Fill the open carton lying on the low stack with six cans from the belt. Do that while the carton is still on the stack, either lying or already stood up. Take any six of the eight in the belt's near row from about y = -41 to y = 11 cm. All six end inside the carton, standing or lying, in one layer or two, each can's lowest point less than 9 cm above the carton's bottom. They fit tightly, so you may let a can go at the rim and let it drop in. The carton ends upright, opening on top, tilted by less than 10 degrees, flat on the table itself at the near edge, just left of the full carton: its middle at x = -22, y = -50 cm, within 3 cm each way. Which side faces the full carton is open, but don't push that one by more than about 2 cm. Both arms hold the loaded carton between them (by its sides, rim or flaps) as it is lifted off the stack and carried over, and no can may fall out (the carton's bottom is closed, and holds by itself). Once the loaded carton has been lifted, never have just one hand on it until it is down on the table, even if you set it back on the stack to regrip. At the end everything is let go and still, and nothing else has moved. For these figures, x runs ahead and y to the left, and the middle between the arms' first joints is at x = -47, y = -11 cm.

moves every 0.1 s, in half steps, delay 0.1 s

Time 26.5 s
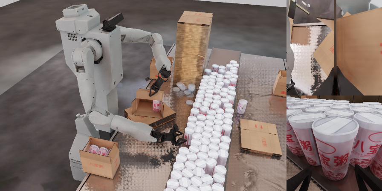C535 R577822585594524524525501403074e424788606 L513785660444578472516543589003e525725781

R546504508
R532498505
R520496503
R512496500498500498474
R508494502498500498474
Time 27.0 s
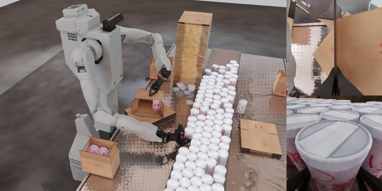C535 R584824586594525524524501403062e431786607 L513785660444578472516543589003e525725781

R506494502500500498487
R504494502500500498488
R504486502500500498488
R502476502500500498488
R496456500
R490430498
R468412497500496494490
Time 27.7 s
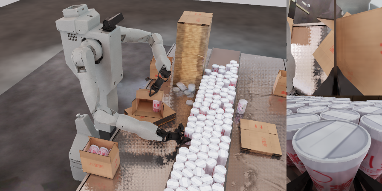C535 R582821586593528523524501403062e428787606 L513785660444578472516543589003e525725781

R444410492500492494490
R414428503500480492490
R391450520500466494490
R376470551500448496490
R373478569500438496490
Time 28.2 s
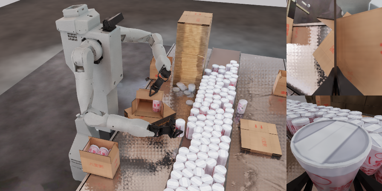C535 R560808593585526547548502412062e411788599 L513785660444578472516543589003e525725781

R375480573498436496490
R381470575500436494490
R381468577502434492490
R381472575502434494490
R381476573502436496490
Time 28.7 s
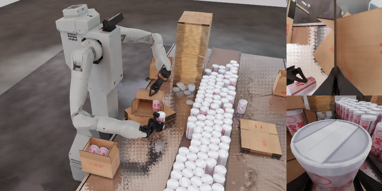C535 R526808615542526587590502456062e397783586 L513785660444578472516543589003e525725781

R379476575502436496490
R385476572502438494490
R391476572504440496490
R422476553504456496490e502472450
R455476534504472496490e508466442
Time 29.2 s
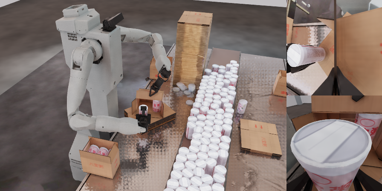C535 R496806635492524597600503508062e393779578 L513785660444578472516543589003e525725781

R488476500500488494490
R509476484500498494490
R512478494
R506482504
R504484506
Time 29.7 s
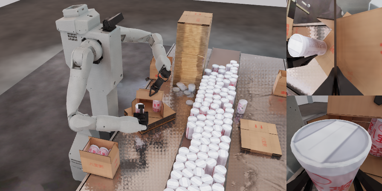C535 R494806634487526596599502513062e394776572 L513785660444578472516543589003e525725781

R504482504
R504486502
R504492500
R504496500
hold
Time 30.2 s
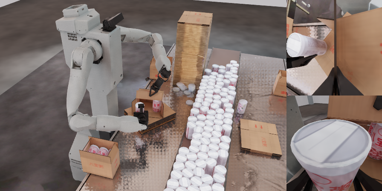C535 R494804635487525596599501513062e394776572 L513785660444578472516543589003e525725781

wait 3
R498504506500502500490
R499508514
R495520532500506500490e492494492
R490532548500508502490e488496494
R486532553
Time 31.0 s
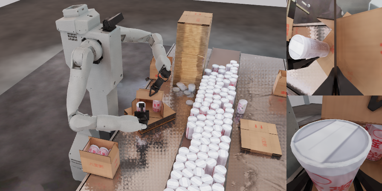C535 R495806641492524597600500508062e394776573 L513785660444578472516543589003e525725781

R494528550500502500490
R506518554
R504514558
R502512556
R504508556
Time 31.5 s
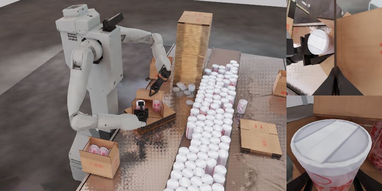C535 R495810651493524597600500507062e395779577 L513785660444578472516543589003e525725781

R506502554
R508500550
R506500548
R502500546
R502500544
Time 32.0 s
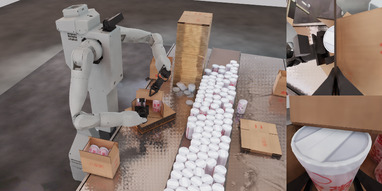C535 R497811663493524597600501507062e397782583 L513785660444578472516543589003e525725781

R502500542
R501500530
R501500520
R500502510498500500514
R498502508498500500508
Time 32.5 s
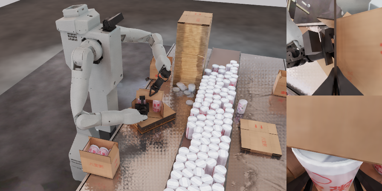C535 R497811670493524597600501507063e398784586 L513785660444578472516543589003e525725781

R498500498498500500505
R497508484
R498506454
R499502432
R504498404494502502500
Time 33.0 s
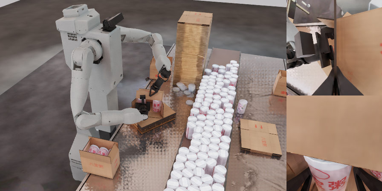C535 R499806665494522597600500507069e398782584 L513785660444578472516543589003e525725781

R508496390494504502500
R534508389494520502506
R556520394494534502506
R579536407494550504500
R591542418496558504500
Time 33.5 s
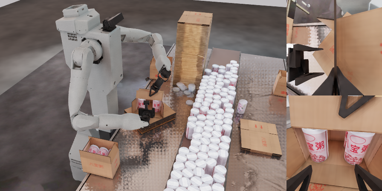C535 R514802638518523596598497482074e397779577 L513785660444578472516543589003e525725781

R591550426498560506500
R593552430500560506500
R595550428498562506500
R597550428498562506500
R597546428498562504500
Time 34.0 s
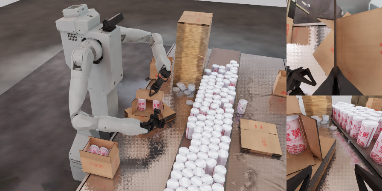C535 R542808617567522571573499431074e399783586 L513785660444578472516543589003e525725781

R599546430498562506500
R596544436500558506500
R594540438500554504500
R572528457498540502500
R547522474498524502500e540510545
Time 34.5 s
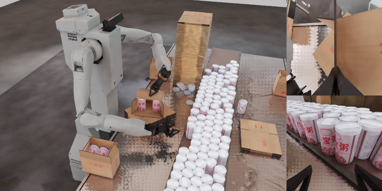C535 R567815598593522528529501404074e408789600 L513785660444578472516543589003e525725781

R518520491496510504500
R502520498496504504500
R492522500
R492522500
R492522500496498504500
R492522502
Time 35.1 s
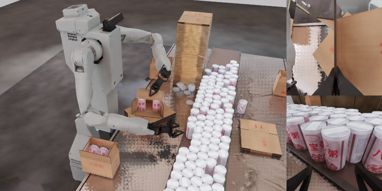C535 R570815597595522524524501403074e412789604 L513785660444578472516543589003e525725781

R494516500
R496508498
R496504500
hold
hold
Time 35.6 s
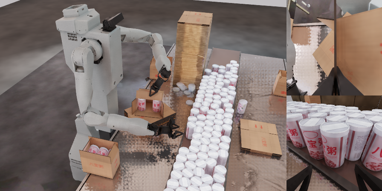C535 R569816596594523524524500403074e413789604 L513785660444578472516543589003e525725781

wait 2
R512506504
R524508505
R550514510
R577504517
R583498521
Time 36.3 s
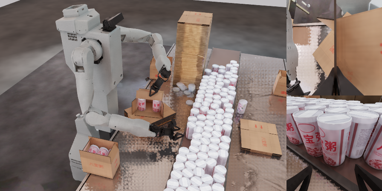C535 R576822597594526524525500403074e418789605 L513785660444578472516543589003e525725781

R577496519
R561500514
R548504510
R534498509
R522496507
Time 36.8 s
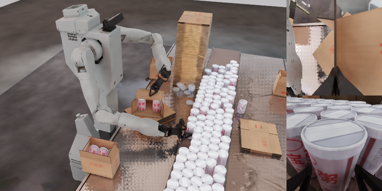C535 R588824600594524524525500403074e432786607 L513785660444578472516543589003e525725781

R514496503500500498474
R510494504500500498474
R508494504500500500486
R506494504500500500487
R506484504500500500487
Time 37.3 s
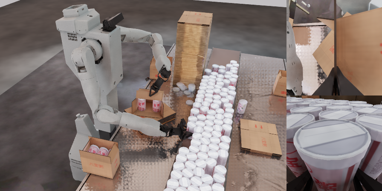C535 R590824601594524524525500403062e434786608 L513785660444578472516543589003e525725781

R504474504
R498454502
R492430500
R468414495502498492490
R446408490502494492490
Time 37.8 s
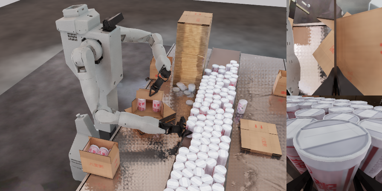C535 R587819602593528524525500403062e429787606 L513785660444578472516543589003e525725781

R412426499502480492490
R386450512500466496490
R369470531500452496490
R364478543500442496490
R364478551500438496490
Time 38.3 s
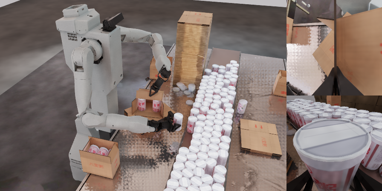C535 R561809608582527550552502415062e409787595 L513785660444578472516543589003e525725781

R368470551500438494490
R370468551502438494490
R368472551502438494490
R368474551502438496490e466474457
R368474553504438496490e473478465
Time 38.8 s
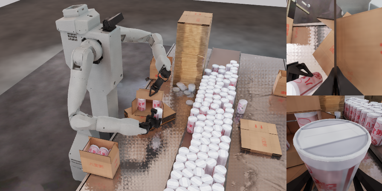C535 R524807622541527587591502458062e395780579 L513785660444578472516543589003e525725781

R376474555504440496490
R380474551504442496490
R413476535504458496490
R449478524504474496490
R486478511504490496490e505486478
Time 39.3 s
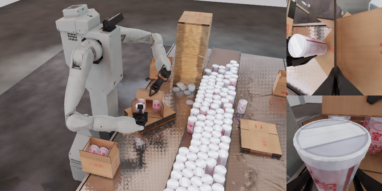C535 R493805634495526596600502505062e390775572 L513785660444578472516543589003e525725781

R500480506504496498490e507488482
R510478496
R512478496
R510480502
R510480504
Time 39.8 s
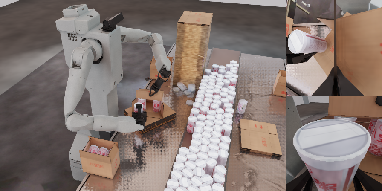C535 R491805635492526596600502508062e390774569 L513785660444578472516543589003e525725781

R508484502
R506490502
R502496502
hold
hold
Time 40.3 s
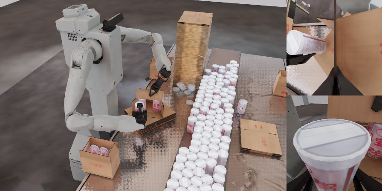C535 R493803635492525597600501508062e391774570 L513785660444578472516543589003e525725781

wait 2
R500506508
R503510514
R505524530
R508534542e514508509
R508534552e518510511
R508528552
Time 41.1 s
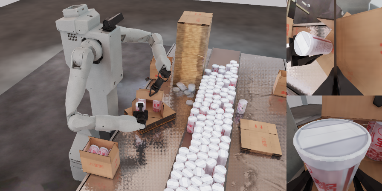C535 R494807642493524597600502507062e392776572 L513785660444578472516543589003e525725781

R514518550
R514512552
R510504554
R508504554
R508502552
